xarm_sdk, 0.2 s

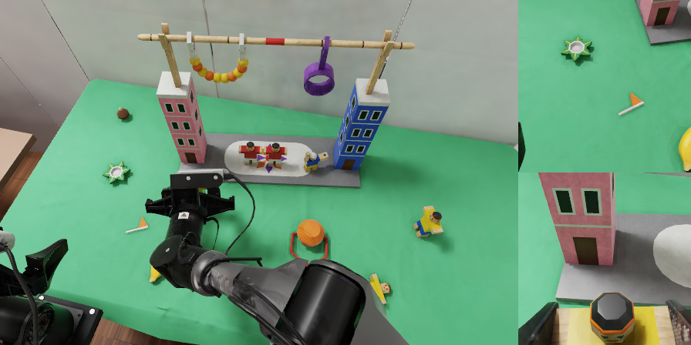R 308 134 104, 83 23 -51, 26 -97 -2, 57. L 99 302 240, 80 -1 -60, 2 -100 4, 100. Camera 10 -66 724, 49 11 -86, 21 -98 0
right.set_servo_cartesian([308.1, 133.5, 104.4, -177.6, -59.2, 12.9])
right.set_gripper_position(489)
left.set_servo_cartesian([99.0, 301.6, 240.4, 176.1, -52.7, 4.2])
left.set_gripper_position(850)

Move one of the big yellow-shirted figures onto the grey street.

right.set_servo_cartesian([301.4, 137.8, 89.5, -178.0, -60.2, 13.3])
right.set_gripper_position(141)
left.set_servo_cartesian([99.0, 301.6, 240.4, 176.0, -52.7, 4.2])
